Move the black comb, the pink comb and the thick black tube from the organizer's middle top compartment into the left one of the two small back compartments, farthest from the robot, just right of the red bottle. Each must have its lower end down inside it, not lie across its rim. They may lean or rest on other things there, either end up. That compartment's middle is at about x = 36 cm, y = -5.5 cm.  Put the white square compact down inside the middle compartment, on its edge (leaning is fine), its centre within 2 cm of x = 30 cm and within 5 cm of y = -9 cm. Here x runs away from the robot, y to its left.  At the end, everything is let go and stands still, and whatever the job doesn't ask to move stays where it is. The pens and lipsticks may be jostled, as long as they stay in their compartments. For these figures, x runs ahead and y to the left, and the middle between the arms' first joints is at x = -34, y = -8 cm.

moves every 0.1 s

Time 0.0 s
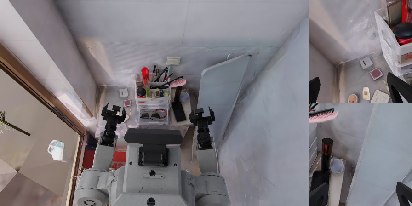C565 R567776366506533594595468505090e578802218 L442777371504532595594531485089e418803222

R492498505498494499495
R487494510497489498495 L500502500
R484489514497486497491 L500503500
R485488515497486496495
R484490515497486496492
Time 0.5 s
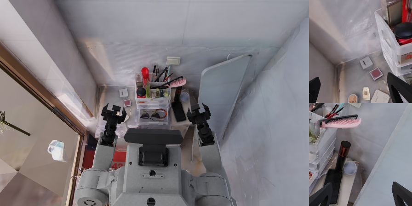C565 R559775369489539592591468524079e589802225 L442777371504532595594531485089e418803222

R485490515497486496495
R486489516497486497491
R486489516497486497494
R487489516497487496491
R486489516497486496495
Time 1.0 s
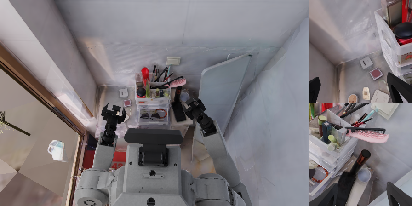C565 R547772376465548581578468553063e606796244 L442777371504532595594531485089e418803222

R487489517497486496492
R488489518497487496495
R488489518497488496492
R488488519496488495495
R488489519495488494492e524471551
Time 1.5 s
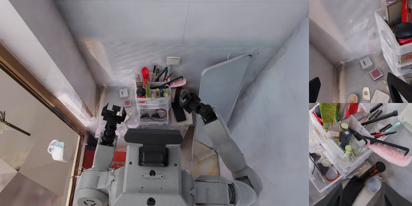C565 R538771381449557565561471574050e618788264 L442777371504532595594531485089e418803222

R488489520495488494495e523467554
R488490522493488492493e520464557
R488490524492488491500e515463561
R486490525491487490493e511460565
R485490527489487489500e512450570
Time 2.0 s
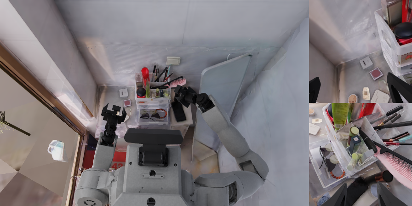C565 R532771386445567550546475585039e624777282 L442777371504532595594531485089e418803222

R485492528488487487494e519429577
R486492530486487484500e523408584
R488494533484487482500e523389590
R489495535482487479500e518375596
R491497539480487475500e511361601
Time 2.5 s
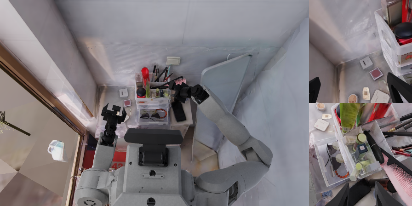C565 R525771389444574538535480591034e627766296 L442777371504532595594531485089e418803222

R493498542478487472500e503349606
R496500546476488469493e493340610
R498501549474488466493e482333613
R501501553472488462494e470330615
R503501557471488459500e458329617
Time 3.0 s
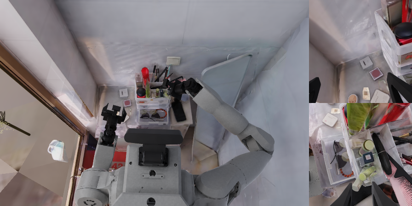C565 R519773392447581525525487596025e627755309 L442777371504532595594531485089e418803222

R505504560470488458500e447333616
R506506561471489457500e439339612
R510506563472490456500e435346607
R516501562476492459500e440356595
R520501560479494461500e444369584
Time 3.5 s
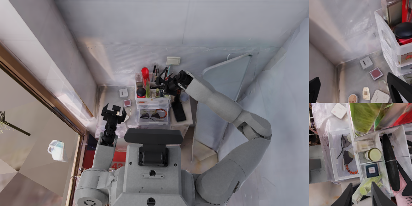C565 R513779394455589508515498599025e621743323 L442777371504532595594531485089e418803222

R523499558483496464500e448382574
R525498555486497468500e453396563
R525497551489498471500e458410553
R524495547492499475500e463425543
R521494542495500480500e469441534
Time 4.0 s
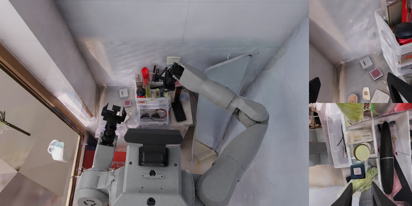C565 R515783401472596494511509599025e614728335 L442777371504532595594531485089e418803222

R516492535497501485500e475456525
R511489527500501490500e483470516
R502487518503500497500
R498493506
R499498501
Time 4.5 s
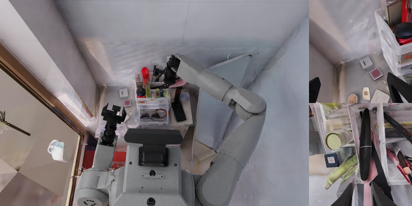C565 R519781409483598493512509599025e608719341 L442777371504532595594531485089e418803222

R500498501
R500497502
R500497502
R499498501
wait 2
R498504502
R495509503
R494514502
R493519498
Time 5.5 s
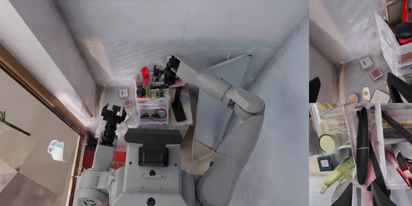C565 R518785410483598493513509599025e607720341 L442777371504532595594531485089e418803222

R494517497
R496514498
R498509500
R498506501
R498503503
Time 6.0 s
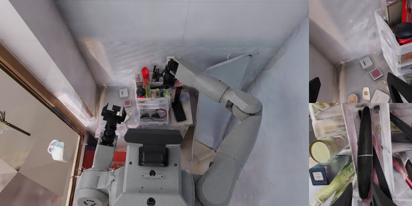C565 R517790409483598492513510599025e606723341 L442777371504532595594531485089e418803222

R497502505
R497501506500500500495e494507502
R496501506500500500495e493507502
R495506502
R495508500
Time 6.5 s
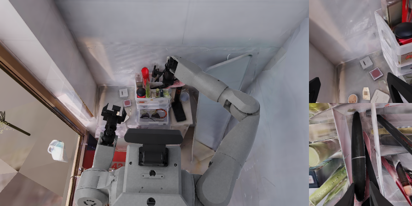C565 R516790412482598493513509599019e604725342 L442777371504532595594531485089e418803222

R496507499
R497507500
R497507500
R497505500500500500495
R498503500501500500495
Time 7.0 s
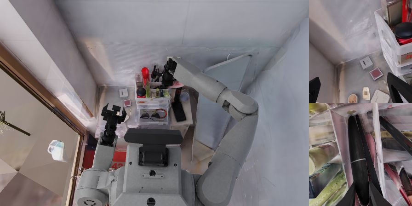C565 R515792412482598493513509599016e604727342 L442777371504532595594531485089e418803222

R498502500500500499492
R499501500500500499493
R498501500500500500494
R498501500500500500495
R499501500501500500495
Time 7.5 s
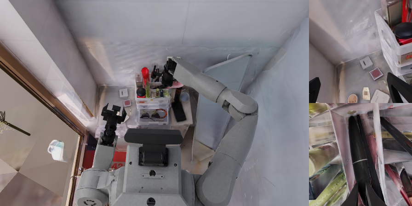C565 R515792412482598493513510599010e603727342 L442777371504532595594531485089e418803222

R499501500501500500495
R499501501500500500505
hold
R499501498
R500501498
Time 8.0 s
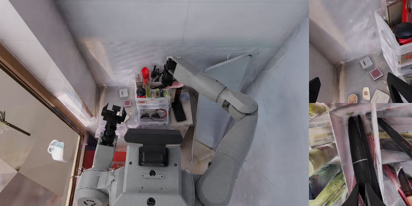C565 R515792412482598493513509599009e603726343 L442777371504532595594531485089e418803222

R500502499
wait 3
R500487500502497500500
R500473502503494499500
R502458506504493499500
R502445510506492500500
R502447515509489500505
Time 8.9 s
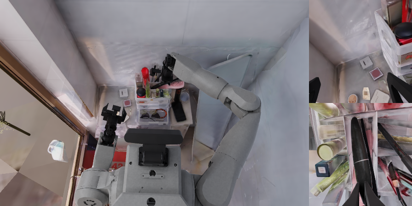C565 R515779413485599497501504600007e603719344 L442777371504532595594531485089e418803222

R503458517509486500500e502483501
R503472519510484500500e500494501
R502488516508484499500
R502492517509484498500
R501489518510484499500
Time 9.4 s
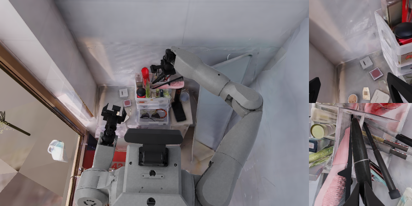C565 R516771422486599508472488595007e603714344 L442777371504532595594531485089e418803222

R497485518510483499500e498501501
R496484517510484499500e497503501
R496487516509484500500
R497492513509483499500
R499491514509484498500
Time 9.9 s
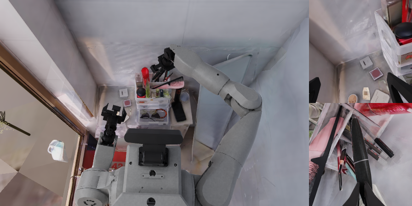C565 R513766430483596521444473578007e602714345 L442777371504532595594531485089e418803222

R498489513509484499500
R496486514510484499500e501502499
R496487513510484499500e501503499
R495491510510484499500
R496494508509484499500
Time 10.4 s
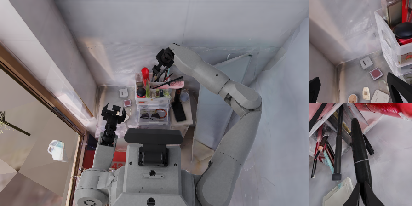C565 R510762436477592532423463552007e602714345 L442777371504532595594531485089e418803222

R497495506509484498500
R496494506510483499500
R496494504510483499500e505505497
R498495504510485498500e506507496
R498498503509485499500
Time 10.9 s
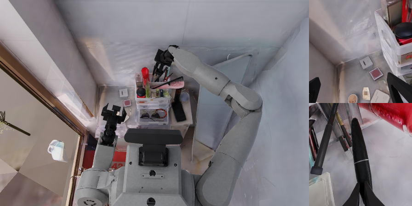C565 R505761438469586540411459519007e603715344 L442777371504532595594531485089e418803222

R496499501509484499500
R497498501509484498500
R499498501509484498500
R501497501506491499500e505506497
R502497500506492499500e506507496
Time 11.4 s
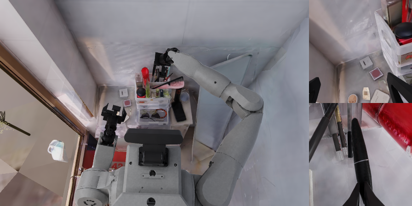C565 R501762438460581542409461490007e605717343 L442777371504532595594531485089e418803222

R500500499508487499500
R498499498509484499500
R500499500510485498500
R503499500506492498500
R505498501
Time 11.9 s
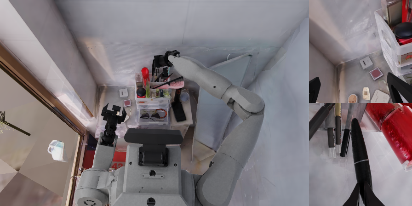C565 R499762437452577543413465465007e606718342 L442777371504532595594531485089e418803222

R505496502
R504496502
R505496502
R505495502
R504497502
R502498501
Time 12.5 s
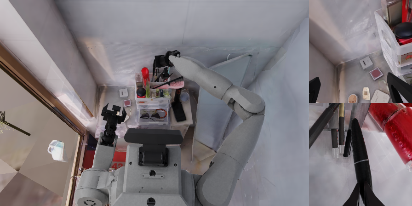C565 R500762437453577543413466465006e607718342 L442777371504532595594531485089e418803222

hold
hold
R498508499497500498500
R495517497494500495500
R492520495496500496500
R488521492498499498500
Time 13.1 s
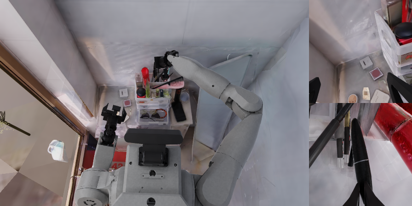C565 R500767437457581539411468468006e605719343 L442777371504532595594531485089e418803222

R492513494
R496514494
R497513494
R496513493
R497510495
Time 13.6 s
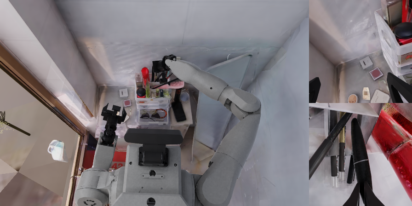C565 R498773434457582538411468467006e604721343 L442777371504532595594531485089e418803222

R498508497
R498507498
R498508497
R498508496
R498509495e499511498
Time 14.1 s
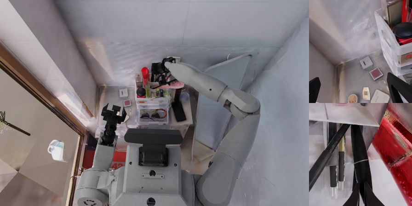C565 R497777432457582538411468467006e604723343 L442777371504532595594531485089e418803222

R499508497e499511498
R500508497
R500503499
hold
hold
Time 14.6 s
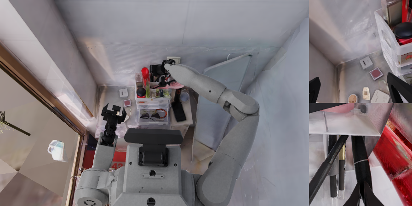C565 R497779431457582537411468468006e604726342 L442777371504532595594531485089e418803222

hold
R500500500500500500519
R500500500500500500519
R500500500500500500512
hold
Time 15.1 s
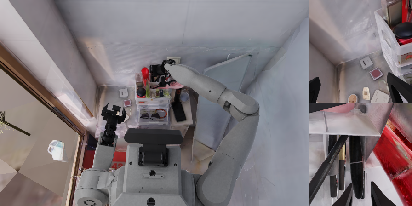C565 R497779431457582537411468468024e605726342 L442777371504532595594531485089e418803222

hold
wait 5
R505490496
R510481492
R519470487500501502500
R526464485501502503500
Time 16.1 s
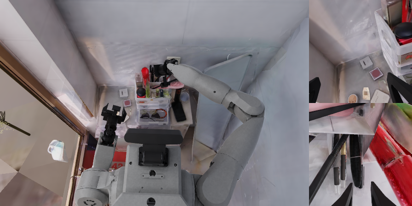C565 R500772426456582537412466468024e610724339 L442777371504532595594531485089e418803222

R531473481501506507505
R533484481501509510505
R527495483500507508500
R527502481499507509500
R526498478500509512500
